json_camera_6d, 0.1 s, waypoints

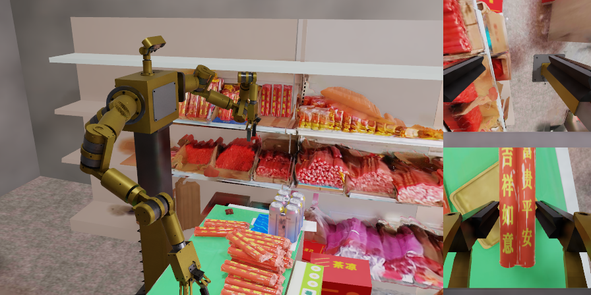R -60 519 1234, 31 94 14, -53 29 -79, 55. L 179 -48 2353, -2 94 33, -35 30 -89, 91. Camera 984, 0 -94 -34
{"right": {"position": [-0.060, 0.519, 1.234], "rotation": [0.786, -0.172, -0.593, -0.534, 0.295, -0.793], "gripper": 0.055}, "left": {"position": [0.179, -0.048, 2.353], "rotation": [0.936, 0.133, -0.327, -0.352, 0.299, -0.887], "gripper": 0.091}}

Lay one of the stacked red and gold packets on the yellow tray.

{"right": {"position": [-0.062, 0.520, 1.233], "rotation": [0.787, -0.172, -0.592, -0.533, 0.293, -0.794], "gripper": 0.042}, "left": {"position": [0.178, -0.047, 2.353], "rotation": [0.935, 0.134, -0.327, -0.353, 0.299, -0.886], "gripper": 0.091}}
